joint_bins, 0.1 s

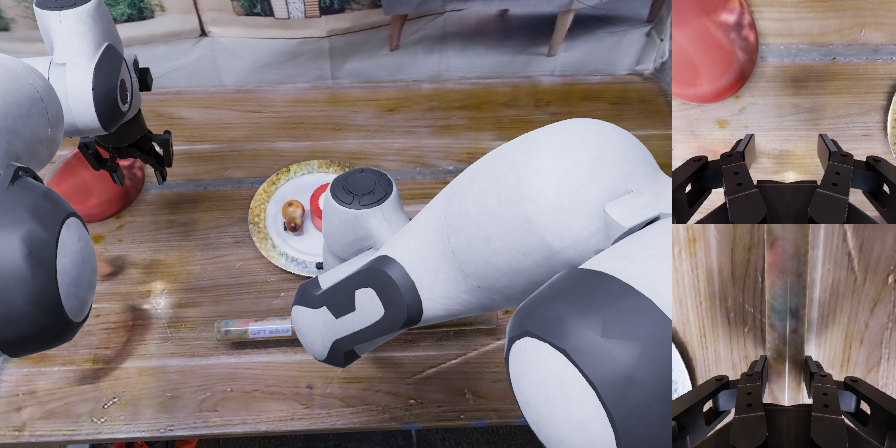R joints 15 16 8 -140 -5 156 73, 440 -52 55, -1 0 -100, -100 0 1, 31. L joints 0 32 3 -96 -2 128 -41, 677 278 141, 0 0 -100, 0 -100 0, 56. Camera 33 0 899, 57 -4 -82, -6 -100 0

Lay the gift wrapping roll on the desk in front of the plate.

129 132 127 128 127 131 128 0 128 128 128 128 128 128 128 167
